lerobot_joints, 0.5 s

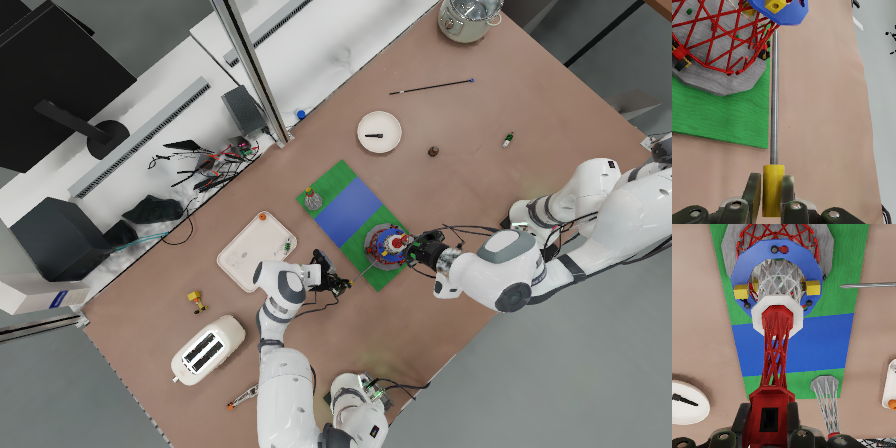R joints 42 -1 28 -111 -33 117 -93, 308 2 355, 50 -2 -87, 3 100 0, 25. L joints 8 14 -29 -128 -36 106 79, 323 236 158, -62 -48 -62, -71 1 71, 14. Camera 409 205 1181, 10 -9 -99, -68 -74 0
{"right_j1.pos": 41.5, "right_j2.pos": -0.5, "right_j3.pos": 27.7, "right_j4.pos": -111.4, "right_j5.pos": -33.0, "right_j6.pos": 117.0, "right_j7.pos": -92.7, "right_grip.pos": 29, "left_j1.pos": 8.0, "left_j2.pos": 14.1, "left_j3.pos": -29.3, "left_j4.pos": -128.1, "left_j5.pos": -36.2, "left_j6.pos": 106.2, "left_j7.pos": 79.3, "left_grip.pos": 17}

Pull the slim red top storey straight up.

{"right_j1.pos": 41.5, "right_j2.pos": -1.7, "right_j3.pos": 27.6, "right_j4.pos": -112.1, "right_j5.pos": -32.2, "right_j6.pos": 117.4, "right_j7.pos": -93.9, "right_grip.pos": 0, "left_j1.pos": 8.0, "left_j2.pos": 14.1, "left_j3.pos": -29.3, "left_j4.pos": -128.1, "left_j5.pos": -36.2, "left_j6.pos": 106.2, "left_j7.pos": 79.3, "left_grip.pos": 0}
